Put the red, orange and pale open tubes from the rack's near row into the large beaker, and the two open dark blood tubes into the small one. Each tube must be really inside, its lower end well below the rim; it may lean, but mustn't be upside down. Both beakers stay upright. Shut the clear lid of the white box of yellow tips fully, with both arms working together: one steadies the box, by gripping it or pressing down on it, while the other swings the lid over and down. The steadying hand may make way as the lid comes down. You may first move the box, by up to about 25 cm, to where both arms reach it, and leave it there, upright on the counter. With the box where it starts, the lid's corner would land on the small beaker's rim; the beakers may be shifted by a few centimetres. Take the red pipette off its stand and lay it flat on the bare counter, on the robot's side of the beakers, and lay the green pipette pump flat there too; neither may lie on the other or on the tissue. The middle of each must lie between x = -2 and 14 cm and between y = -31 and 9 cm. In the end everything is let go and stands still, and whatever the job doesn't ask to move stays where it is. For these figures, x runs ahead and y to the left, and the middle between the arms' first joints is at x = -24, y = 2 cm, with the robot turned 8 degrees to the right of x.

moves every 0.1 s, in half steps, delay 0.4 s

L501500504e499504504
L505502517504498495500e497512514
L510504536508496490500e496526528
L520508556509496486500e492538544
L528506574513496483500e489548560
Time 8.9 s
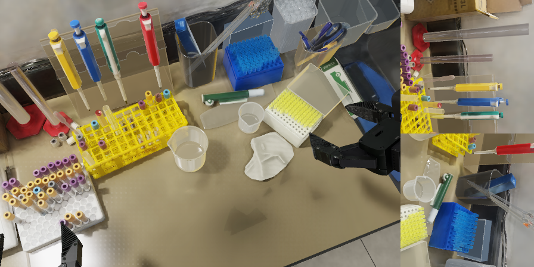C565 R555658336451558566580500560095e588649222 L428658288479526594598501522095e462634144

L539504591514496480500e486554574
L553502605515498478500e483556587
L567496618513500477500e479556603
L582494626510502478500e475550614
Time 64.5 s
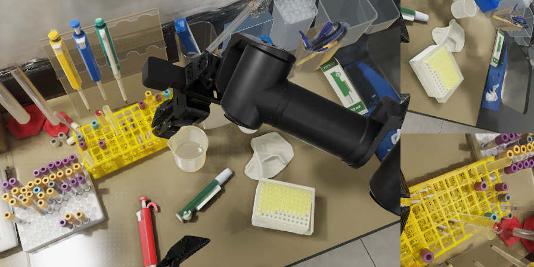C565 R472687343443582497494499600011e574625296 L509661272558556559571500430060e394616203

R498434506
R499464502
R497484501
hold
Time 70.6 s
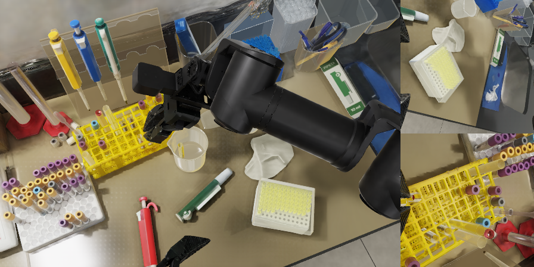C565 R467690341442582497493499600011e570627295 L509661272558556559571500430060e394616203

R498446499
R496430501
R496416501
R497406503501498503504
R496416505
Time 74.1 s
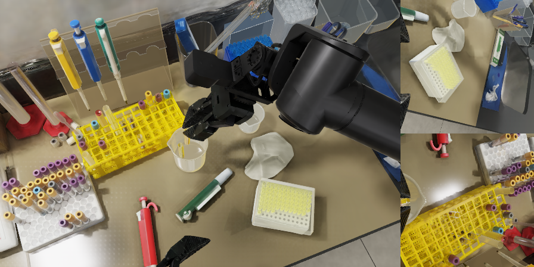C565 R490675335442581497493499600011e594623291 L509661272558556559571500430060e394616203

R501530498499500497514
R501514498499500497511
R499504497500500500508
R502500501
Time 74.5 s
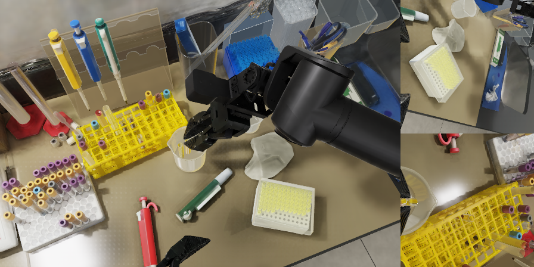C565 R490687334442581497493499600011e594626288 L509661272558556559571500430060e394616203

R502482501
R502464501
R499448502
R499446504
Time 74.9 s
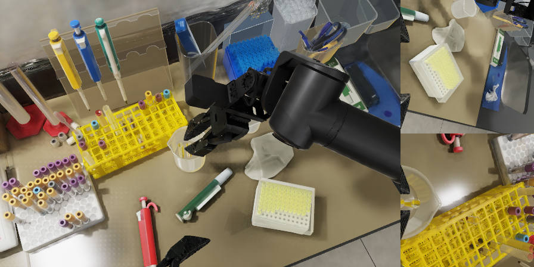C565 R490689334443582496493500600021e593627288 L509661272558556559571500430060e394616203

R499464504
R501486504
R502498501
hold
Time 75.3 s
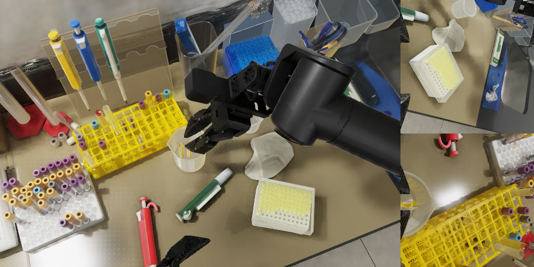C565 R491683333443582496493500600021e594626289 L509661272558556559571500430060e394616203

hold
R480500503
R457500508
R436500506
R431500509
R428500510
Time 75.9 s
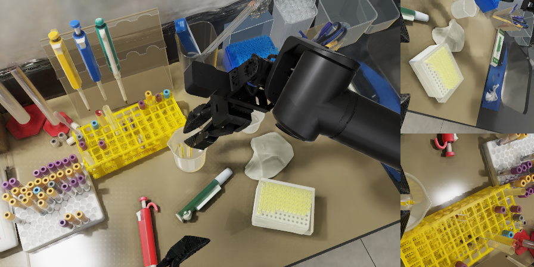C565 R490680334443582497493500600021e593625290 L509661272558556559571500430060e394616203

R429498512
R430500511
R430500511
R444520507
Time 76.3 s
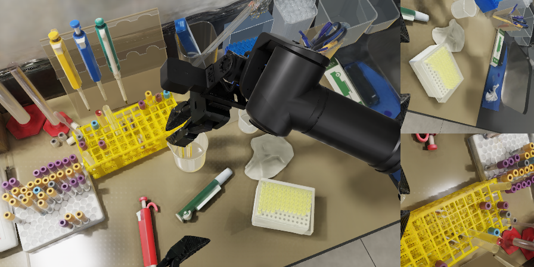C565 R479680336443582496493500600021e583625293 L509661272558556559571500430060e394616203

R459536506
R482544502
R494538498
R501534496
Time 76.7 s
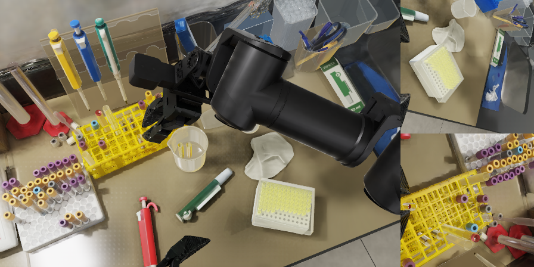C565 R466681338443582496493500600021e571625296 L509661272558556559571500430060e394616203

R501534496
R499522497
R499512497
R498504499500500500487
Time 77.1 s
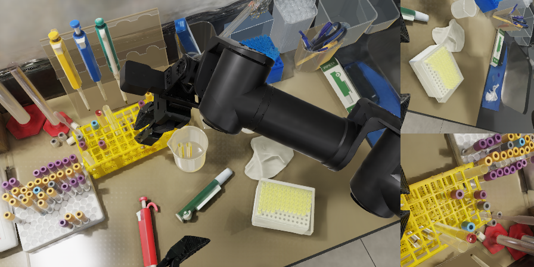C565 R463687339442582496493500600021e567627295 L509661272558556559571500430060e394616203

R500504500500500500487
R500502500500500500490
hold
hold
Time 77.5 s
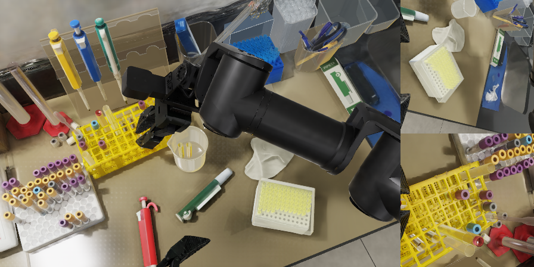C565 R463690339443582496493500600019e567628294 L509661272558556559571500430060e394616203

hold
R501484498500500500504
R501466498
R499444502
R497432501
R497418501
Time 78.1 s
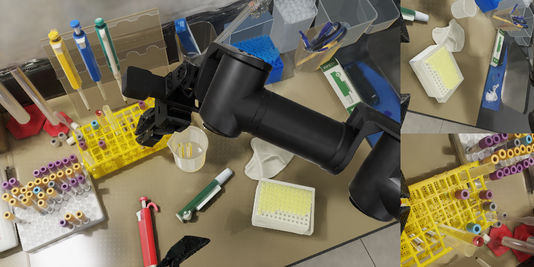C565 R463690339443582496493500600011e567627295 L509661272558556559571500430060e394616203

R497408503
R496416505
R498430506
R501460504
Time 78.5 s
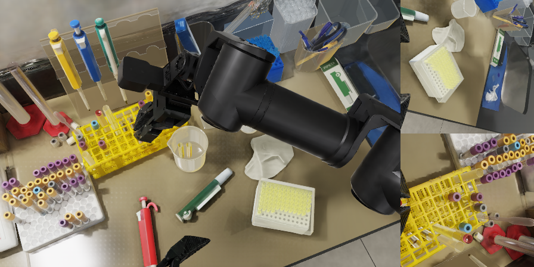C565 R463681338443582496494500600011e567625297 L509661272558556559571500430060e394616203

R499480504
R499494502
R500496500
R500496500
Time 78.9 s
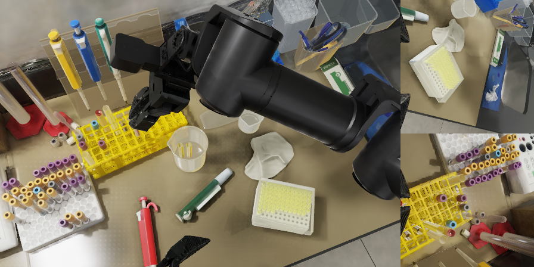C565 R463668338443582496493500600011e567620300 L509661272558556559571500430060e394616203

R500496500
R500496500
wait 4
R519500501e518502498
R568504500499502502500e566510488
R625508495e618512473
R659510486e645506459
R651506477501500496500e636494454
R606506477e594490464
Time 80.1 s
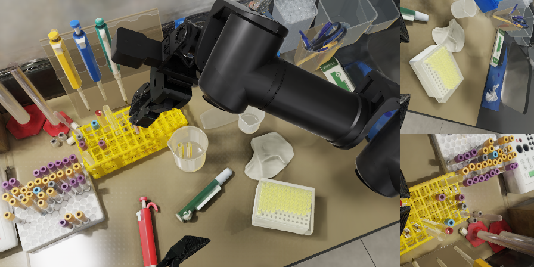C565 R465666338442581496493500600011e571620300 L509661272558556559571500430060e394616203

R550508486e543494482
R512506496
hold
hold
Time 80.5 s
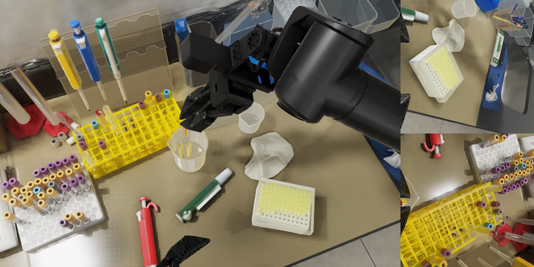C565 R491666335442581497493499600011e593620294 L509661272558556559571500430060e394616203

hold
R500524500
R500546500
R503566497
R502572494
R502570494
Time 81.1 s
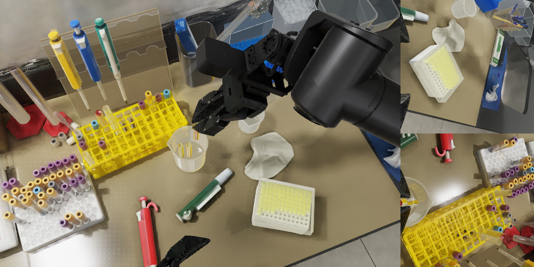C565 R495667334442582497493499600011e598620292 L509661272558556559571500430060e394616203

R502566494
R501554496
R501546496
R501528496498500499514
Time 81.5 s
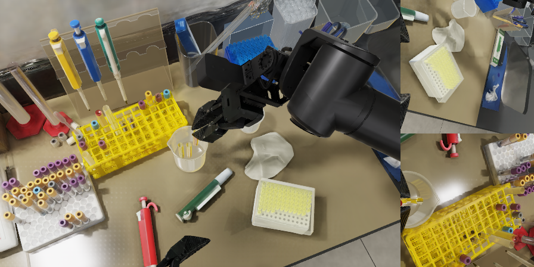C565 R495677335442581497493499600011e598623289 L509661272558556559571500430060e394616203

R501514496498500499511
R499504497501500498508
hold
R499486497
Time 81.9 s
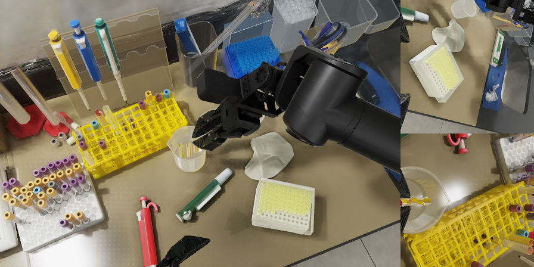C565 R495686335442582497493499600012e597626287 L509661272558556559571500430060e394616203

R500470500
R499458502
R501456504
R501470504
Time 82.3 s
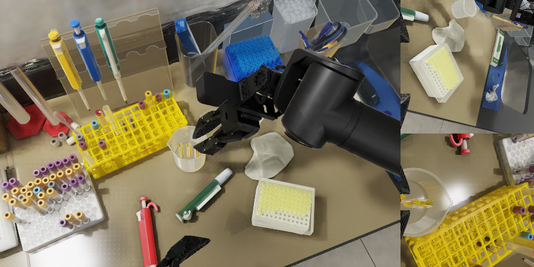C565 R495687334443582497493500600021e597626287 L509661272558556559571500430060e394616203

R501486503
R502498501
hold
hold
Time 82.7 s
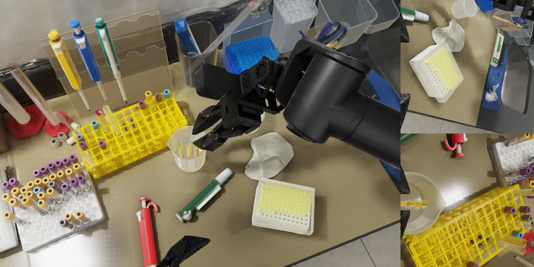C565 R495682334443582496493500600021e597624288 L509661272558556559571500430060e394616203

R479498510499498497500
R456496520499498496500
R437492528501496496500
R430490528502494494500
R430490530502494494500
R428488529502496494500
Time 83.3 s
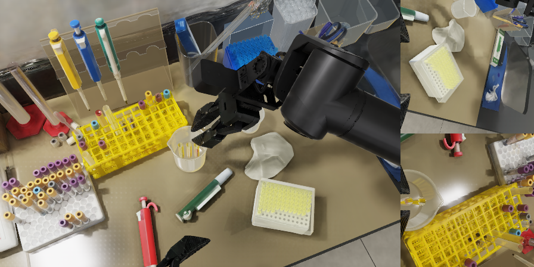C565 R493680335444583496493500600021e594623290 L509661272558556559571500430060e394616203

R429490531502496494500
R430490530500494494500
R430490530500494494500
R429490531503496492500
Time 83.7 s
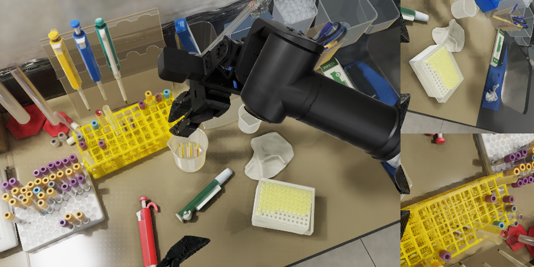C565 R481679341447585495490500600021e580621297 L509661272558556559571500430060e394616203

R430496530503496492500
R430500528502494494500
R453526517
R476550508
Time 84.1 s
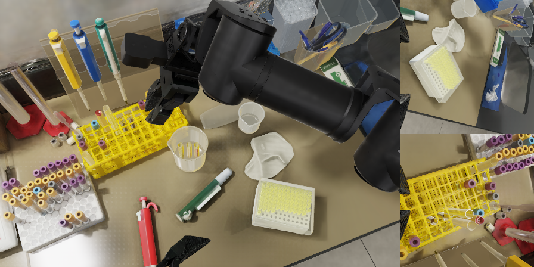C565 R468678347452587493487500599021e564616302 L509661272558556559571500430060e394616203

R495558502
R501552498
R501540498
R501536498e492498499
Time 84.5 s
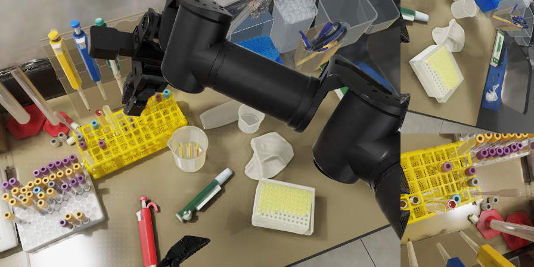C565 R457680352454588493484499599021e549612303 L509661272558556559571500430060e394616203

R501522498e495494502
R505508504
R502500505503500499487
R503502503501500498487
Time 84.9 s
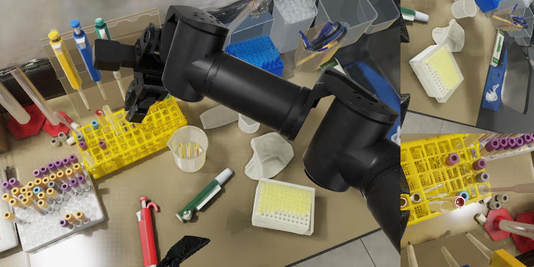C565 R456689352454588493484500599021e546614301 L509661272558556559571500430060e394616203

R501502503501500498490
hold
hold
hold
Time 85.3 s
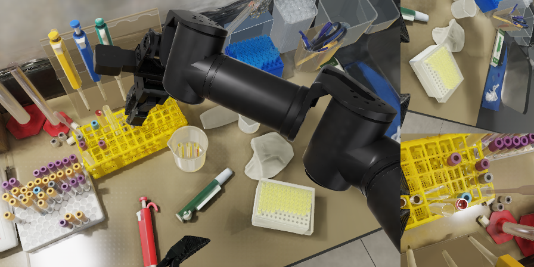C565 R456691351454589493484500599015e546613301 L509661272558556559571500430060e394616203

R501482498500500500504
R501466498
R499446502
R499436502
R497422503
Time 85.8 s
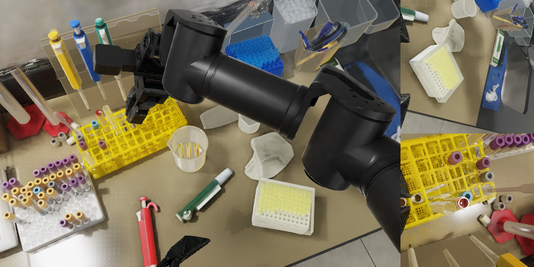C565 R457691352455589493484500599011e546613301 L509661272558556559571500430060e394616203

R497412503e515454523
R498420506e511456521
R502436511
R502466505
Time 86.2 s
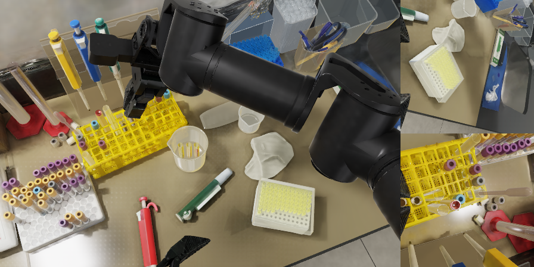C565 R457682351456589493484500599011e548610303 L509661272558556559571500430060e394616203

R499488502
hold
hold
hold
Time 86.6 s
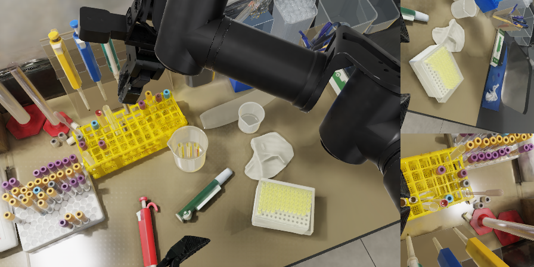C565 R456668352455589493484500599011e550603306 L509661272558556559571500430060e394616203

hold
R511500504e510500502
R539502514e537504505
R580508527499502504500e572510507
R618514537497504503500e607514505
R654516539497504503500e631512497
R672510531e646504485
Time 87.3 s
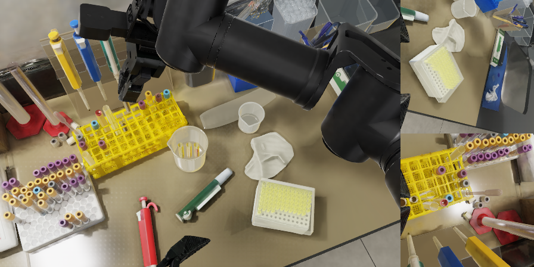C565 R458667352455589493484500599011e553603307 L509661272558556559571500430060e394616203

R686508521e653496473
R683500507503504499500e646488462
R670496496504502495500e634480455
R646494485502500494500e610476455
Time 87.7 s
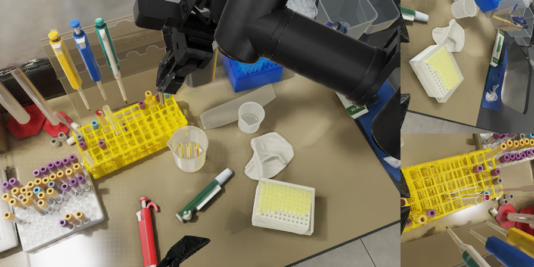C565 R481669358452588492484501599011e572604307 L509661272558556559571500430060e394616203

R611494483501500496500e580476461
R571496488501500496500e550484474
R532498495e521494489
R506498496
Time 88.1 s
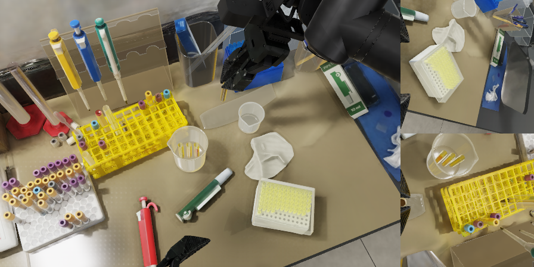C565 R514668359453588493485500599011e598602301 L509661272558556559571500430060e394616203

hold
hold
hold
hold
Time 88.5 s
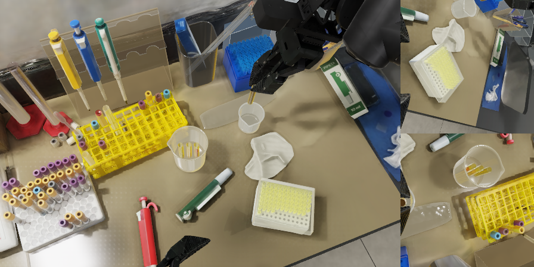C565 R526667357455589494485500599011e607599296 L509661272558556559571500430060e394616203

R502524501
R502550501
R501570498
R499576496
R499574496
R501572496
